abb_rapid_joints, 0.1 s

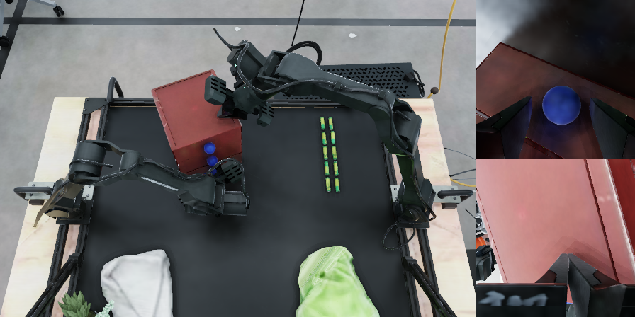R joints -24 119 116 -50 -15 70, 185 48 232, 1 65 -76, 0 -76 -65, 0. L joints -2 122 76 -43 -48 55, 110 76 43, 73 -5 -68, -35 83 -43, 45. Camera -309 -5 1037, 42 1 -91, 1 -100 -1
T_ROB_R: MoveAbsJ [-24.2,119.4,116.4,-49.7,-15.2,70.3], vmax, fine, tool0;
T_ROB_R: g_MoveTo 0.0;
T_ROB_L: MoveAbsJ [-2.2,122.4,76.2,-42.7,-47.5,55.1], vmax, fine, tool0;
T_ROB_L: g_MoveTo 45.4;

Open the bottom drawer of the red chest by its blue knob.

T_ROB_R: MoveAbsJ [-24.1,118.8,113.5,-47.3,-14.8,70.4], vmax, fine, tool0;
T_ROB_L: MoveAbsJ [-2.2,122.9,76.5,-42.8,-47.9,55.2], vmax, fine, tool0;
T_ROB_L: g_MoveTo 0.4;
